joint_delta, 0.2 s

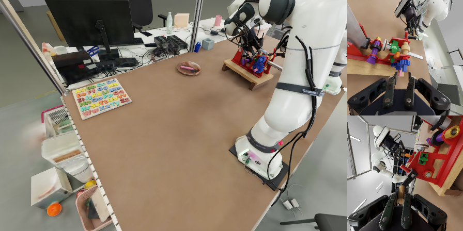R joints 96 -53 -87 -163 68 142 -72, 262 -186 236, -14 99 -5, 17 -2 -98, 20. L joints -1 23 -39 -105 -32 110 60, 372 45 252, -54 -46 -70, -81 7 58, 37. Camera 4 1086 669, 47 -45 -76, -62 -78 7

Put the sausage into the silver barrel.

R502495493502501498492480 L504490527479492542436509
